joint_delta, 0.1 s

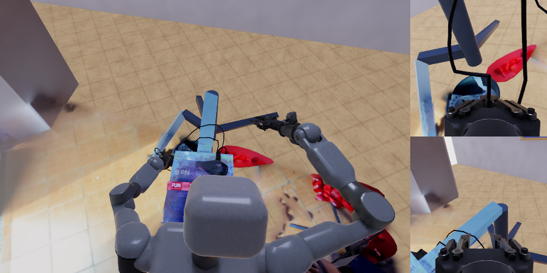R joints 38 23 -72 88 92 -28 -20, 667 -214 225, 62 61 -50, 63 -76 -15, 40. L joints 14 -62 45 -37 -38 3 19, 676 205 -247, 60 -39 -70, -67 -72 -18, 5. Camera -108 -5 1193, 56 3 -83, 5 -100 0

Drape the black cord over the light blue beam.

R500500500500500500500501 L502499502497502504497495
